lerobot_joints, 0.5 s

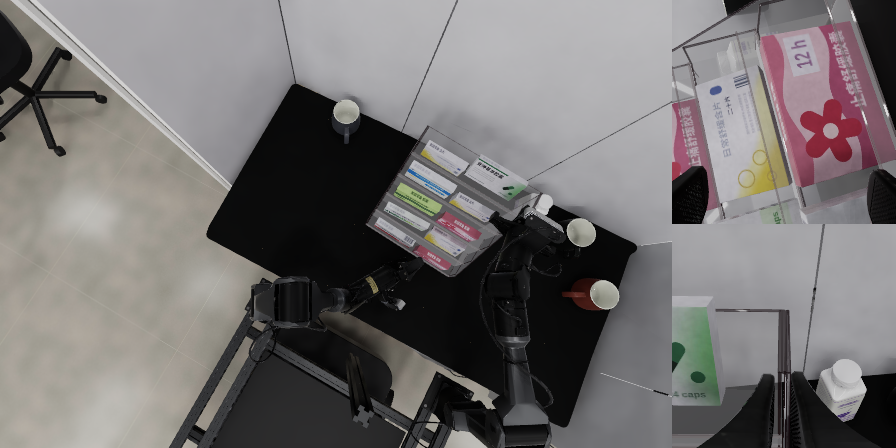R joints 29 97 -93 -51 43 60, 477 -159 313, 90 -8 -42, -10 -100 -2, 7. L joints -62 107 -33 -32 -60 114, 289 -12 87, 82 -54 -22, -7 28 -96, 78. Camera 136 145 1065, 15 8 -98, 47 -88 0
{"right_j1.pos": 28.7, "right_j2.pos": 97.3, "right_j3.pos": -93.1, "right_j4.pos": -51.3, "right_j5.pos": 42.8, "right_j6.pos": 59.6, "right_grip.pos": 7, "left_j1.pos": -62.0, "left_j2.pos": 106.7, "left_j3.pos": -32.8, "left_j4.pos": -31.5, "left_j5.pos": -60.2, "left_j6.pos": 114.1, "left_grip.pos": 78}

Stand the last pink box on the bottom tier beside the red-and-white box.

{"right_j1.pos": 28.9, "right_j2.pos": 97.2, "right_j3.pos": -92.5, "right_j4.pos": -52.2, "right_j5.pos": 42.6, "right_j6.pos": 60.1, "right_grip.pos": 20, "left_j1.pos": -62.0, "left_j2.pos": 106.7, "left_j3.pos": -32.8, "left_j4.pos": -31.5, "left_j5.pos": -60.2, "left_j6.pos": 114.1, "left_grip.pos": 78}
